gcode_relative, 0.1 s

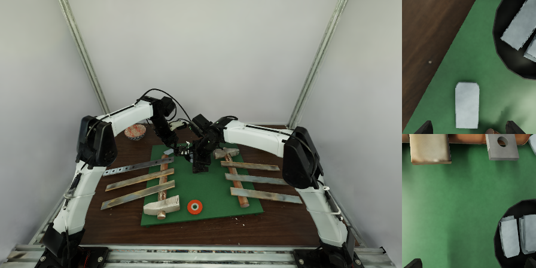R 335 28 99, 19 37 -91, 98 4 21, 86. L 455 153 96, 16 -19 -97, -79 -61 -1, 62. Camera -167 7 665, 77 0 -63, 1 -100 1

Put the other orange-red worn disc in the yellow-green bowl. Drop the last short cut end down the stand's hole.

T1 G91 G1 X-13.7 Y0.4 Z1.0 A-0.6 B0.9 C-0.2 S86.9
T2 G91 G1 X0.9 Y-0.1 Z-4.0 A0.3 B0.4 C0.0 S61.9
